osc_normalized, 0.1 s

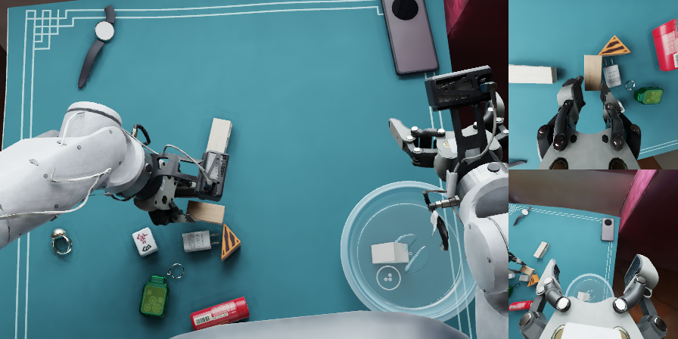R 461 -251 284, 82 10 -56, 14 -99 3, 121. L 403 96 50, -18 -46 -87, -97 20 10, 27. Camera 185 6 1092, 25 -2 -97, -7 -100 0

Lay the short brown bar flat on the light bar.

[0.000, 0.000, 0.000, 0.000, 0.000, 0.000, -1.00, 0.032, -0.018, 0.042, 0.004, -0.011, 0.114, 1.00]
